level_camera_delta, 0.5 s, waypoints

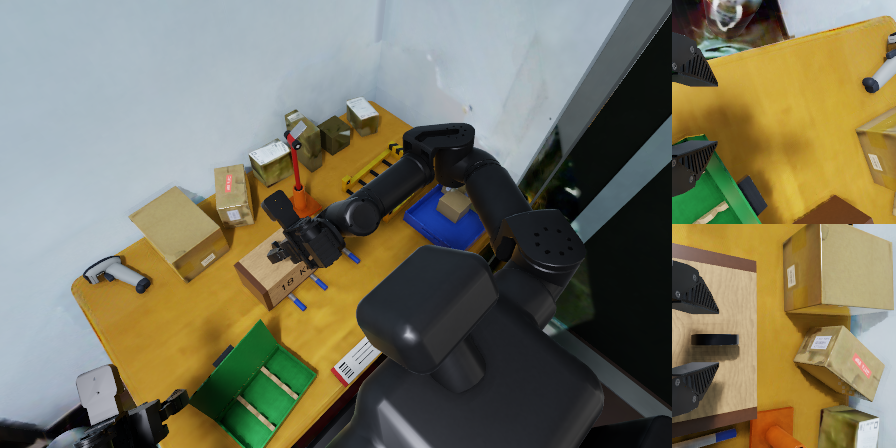R -135 810 482, -42 82 40, 70 1 72, 47. L -333 781 117, -17 91 39, 92 0 39, 52. Camera 1002, 0 83 56, 100 0 0

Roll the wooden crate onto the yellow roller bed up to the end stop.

R487533514500500499501 L500500500500500500501
